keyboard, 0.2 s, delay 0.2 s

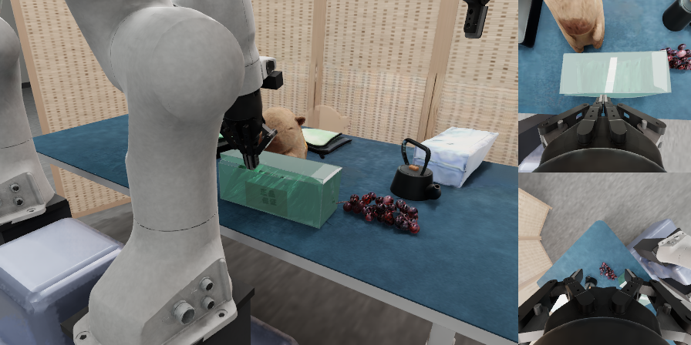R 318 28 517, -1 100 0, -98 -1 -22, 85. L -15 273 688, 14 97 22, 84 0 -54, 2. Camera 392, 0 40 92, 100 0 0

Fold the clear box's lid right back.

L> d2 r8 w2 x1
